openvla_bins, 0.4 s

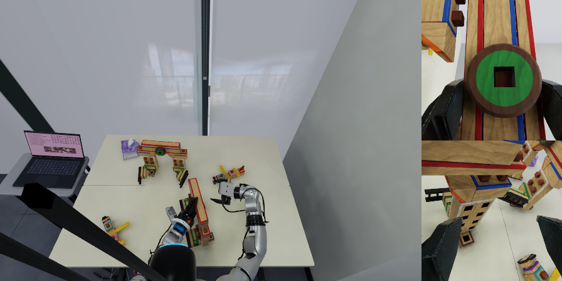R 14 218 888, -87 3 50, 16 -93 34, 69. L -58 254 818, 48 -62 62, 4 -69 -72, 64. Camera 1000, 2 -68 -73

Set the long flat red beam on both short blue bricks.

128 128 128 128 128 128 219 130 131 129 130 127 127 70
